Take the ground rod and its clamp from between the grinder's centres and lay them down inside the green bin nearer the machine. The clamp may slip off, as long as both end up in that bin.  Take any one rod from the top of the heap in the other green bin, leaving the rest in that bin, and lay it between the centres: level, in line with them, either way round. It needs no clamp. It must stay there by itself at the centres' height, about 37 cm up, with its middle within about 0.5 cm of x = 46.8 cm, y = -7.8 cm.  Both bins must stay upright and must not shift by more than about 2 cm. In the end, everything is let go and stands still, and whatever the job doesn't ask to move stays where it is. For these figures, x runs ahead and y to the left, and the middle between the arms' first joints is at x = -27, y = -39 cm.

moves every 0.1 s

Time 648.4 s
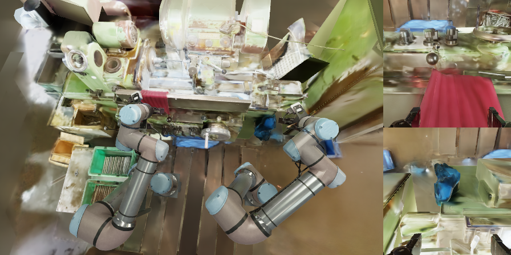C570 R622742345503589546401497511088 L441738364506587548401501510088

L502491502501505504495
L503482503503510508495
L508464510505521515485
L512450517508530522485
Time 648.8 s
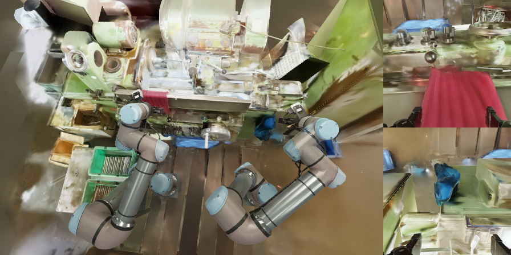C570 R622742345503589546401497511088 L442734365504587550402494518083

L518444533510539528477
L522442546511545533478
L526453561512548536474
L528464573513550537476
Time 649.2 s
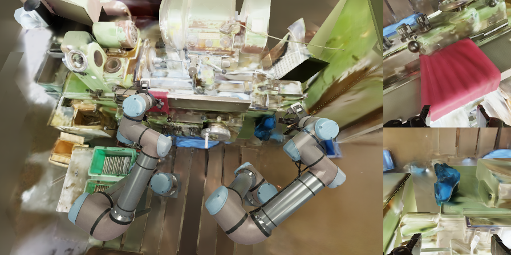C570 R622742345503589546401497511088 L447721375501583556419468549062

L530476581513551538473
L530484586513551538476
L529493588513551539473
L528499589513551539476
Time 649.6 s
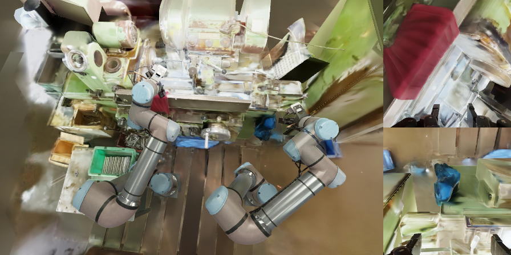C570 R622742345503589546401497511088 L453716392502577564454444569039

L525511590512545534480
L524521590510538529483
L520536590507526520492
L517549589504517512495
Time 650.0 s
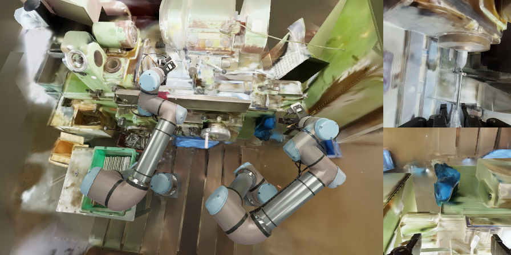C570 R622742345503589546401497511088 L460721417506572570500430572019

L512554580502509506500
L509556571501505503500
L506548555
L504540543
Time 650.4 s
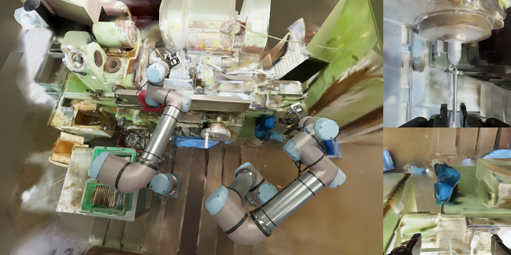C570 R622742345503589546401497511088 L463733434507571570507430571019

L503527528
L501517517
L501509509
L500504505
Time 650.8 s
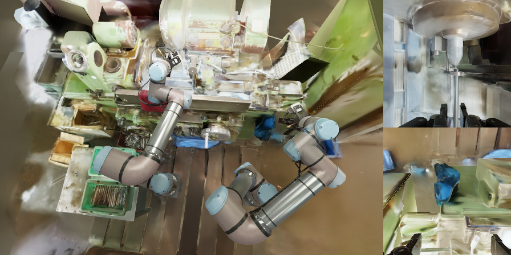C570 R622742345503589546401497511088 L464738439508571570508429570019

L500502502
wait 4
L501504506
L502507512
L504515522
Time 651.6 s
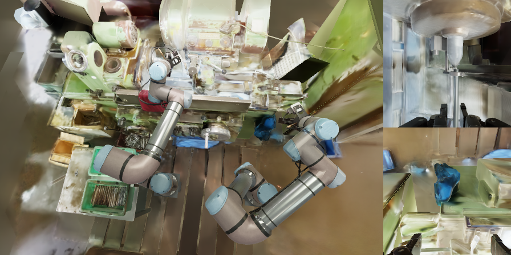C570 R622742345503589546401497511088 L464739440508571570508429570019

L505521530
L505525532
L505527532
L504523526
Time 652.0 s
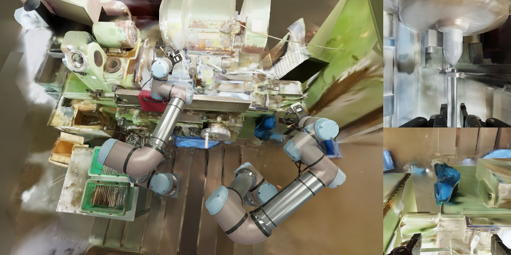C570 R622742345503589546401497511088 L465745448508571570508429570019

L503519521
L502513514
L501508508
L500504504500500500481
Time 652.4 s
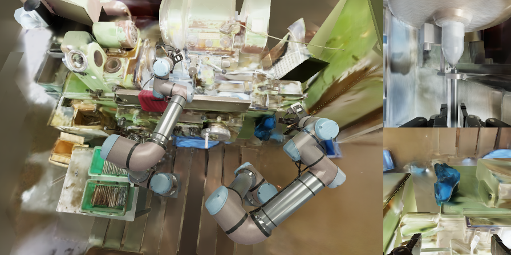C570 R622742345503589546401497511088 L465749452508571570508429570019

L500502502500500500481
L500501501500500500481
hold
L500501500500500500490
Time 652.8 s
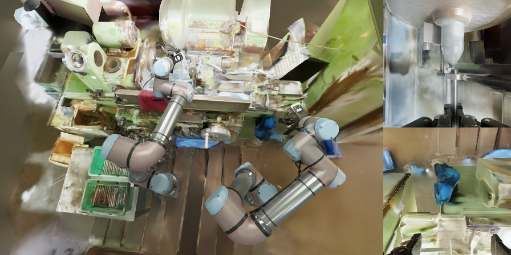C570 R622742345503589546401497511088 L465749453508571570508429570010

L500501500500500500490
L500493499500500500490
L501485498
L500473488
L498461478
L497447461
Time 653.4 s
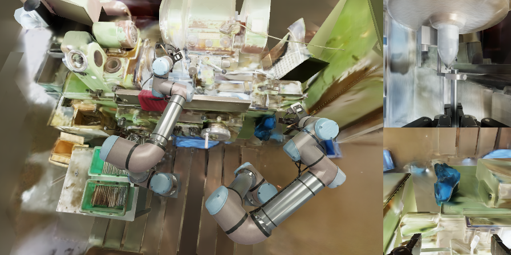C570 R622742345503589546401497511088 L465746451508571570508430571010

L495437448
L494428437
L493423430
L495423422
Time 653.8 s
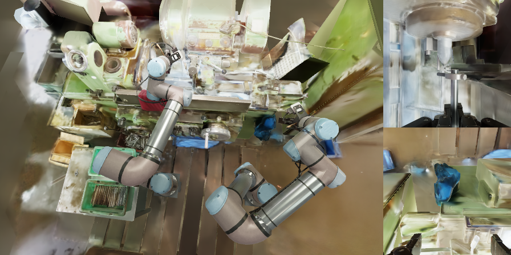C570 R622742345503589546401497511088 L464728437508571570508430571010

L499424416
L507433407495506501490
L515442401489513503490
L525455395484519504490
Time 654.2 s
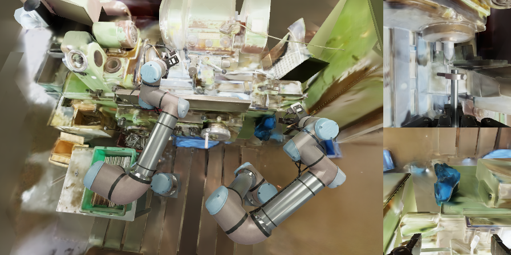C570 R622742345503589546401497511088 L465712416510574567511432573010

L533465390480524505490
L538473387478527506490
L541478385477528506490
L542480384477529506490
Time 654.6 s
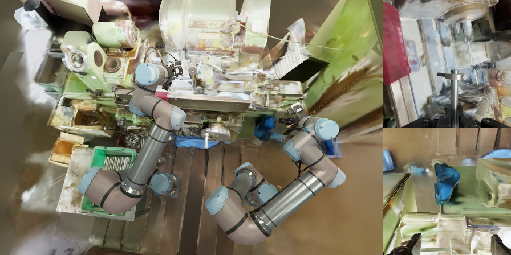C570 R622742345503589546401497511088 L474705389518585549531447579010

L542480384477529506490
L540480384477529506490
L539479383476529507490
L537478383480531509490
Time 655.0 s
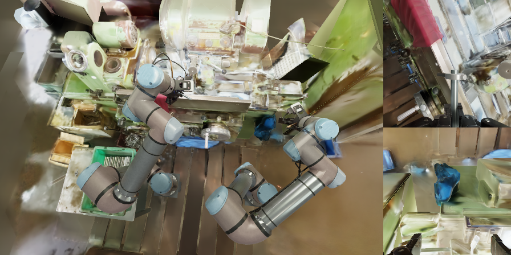C570 R622742345503589546401497511087 L485700362523594527552465578010

L536478383483534511490
L533476383489539512490
L530475384493542514490
L526472384496545514490
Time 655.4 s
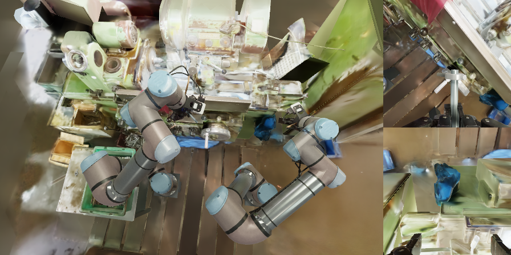C570 R622742345503589546401497511087 L494695333519598509577480561010

L521470385498546515490
L515469385499547515490
L510468386499548515490
L505470386500549514490
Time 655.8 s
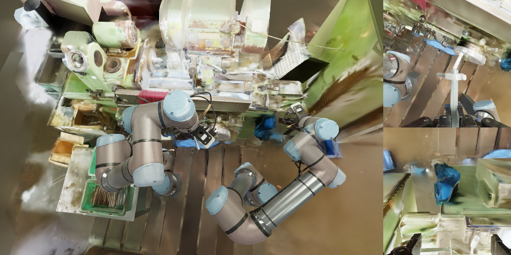C570 R622742345503589546401497511087 L500687305508600501596492526010

L500472386501551513490
L494476385504554512490
L490479385506558510490
L481485385507561509490
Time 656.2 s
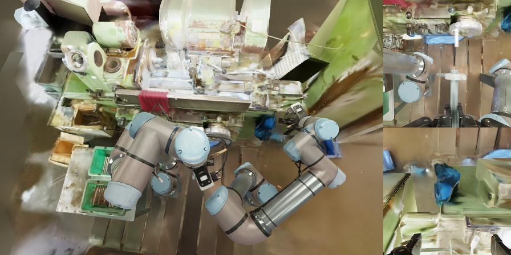C570 R622742345503589546401497511087 L500682280499600501599501488010

L475490387508562508490
L463496391508563507490
L453500394508563506490
L441506399509560504490
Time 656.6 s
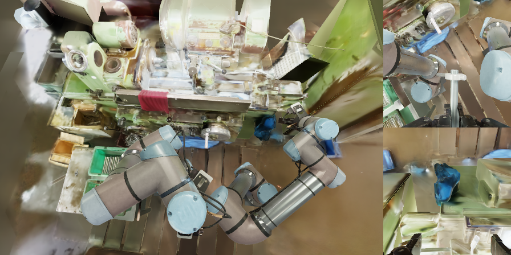C570 R622742345503589546401497511087 L492680250495599510576510435010

L433509404510557503490
L424513410511554501490
L419516415512553500490
L413519422512552499490
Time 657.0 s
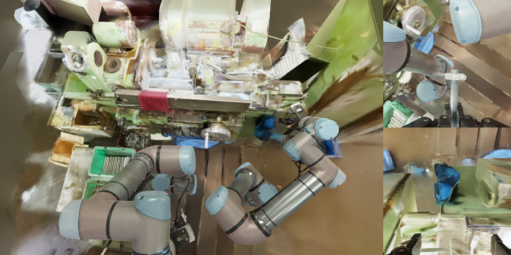C570 R622742345503589546401497511087 L476682227501598520538518409010

L408522427512552498490
L402526438512552498490
L398530446511552498490
L394535461509549498490
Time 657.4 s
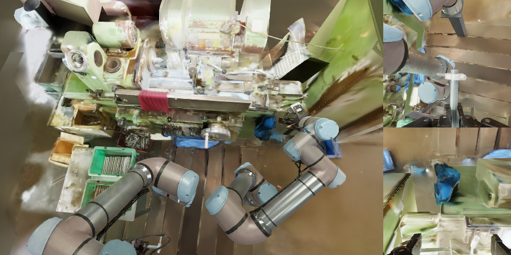C570 R622742345503589546401497511087 L453688210512595527497528404010

L391538473507546499490
L390542489504543499490
L390544502502542499490
L392547517501541500490
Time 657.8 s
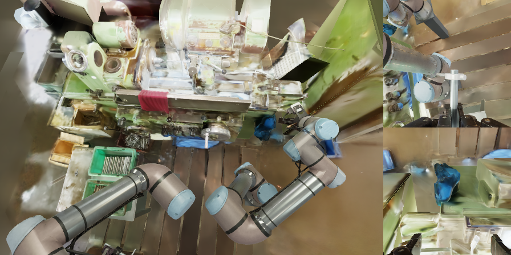C570 R622742345503589546401497511087 L427698205523594525463532413010

L395548528500540500490
L401550542500539500490
L406551551500539500490
L414553563500539500490
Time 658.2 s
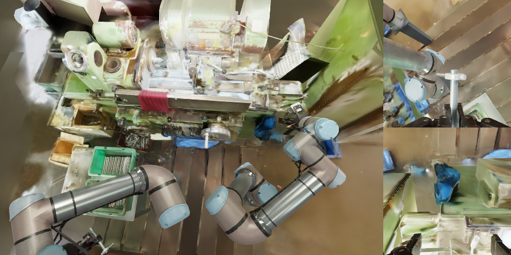C570 R622742345503589546401497511087 L405708212530594517439532427010

L421554571500539500490
L430555580501535500490
L438556586502530500490
L446556591502526500490
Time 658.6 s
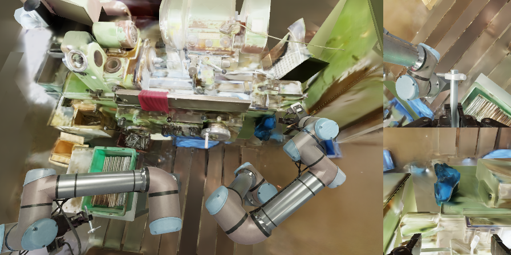C570 R622742345503589546401497511087 L384723232534594507419533452010

L452555595503522500490
L459555599503520501490
L463554601503519501490
L469554603504518501490
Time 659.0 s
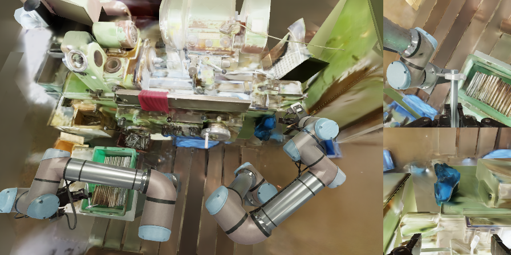C570 R622742345503589546401497511087 L372737255534594503411534468010

L473554605504518500490
L479559602504517500490
L483565598503517500490
L490576588503517500490
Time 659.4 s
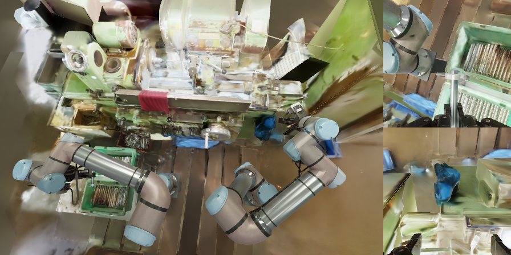C570 R622742345503589546401497511087 L366751279534594501408534482010

L495585578503517500490
L502593564503517500490
L506598552503517500490
L510593538503515500490
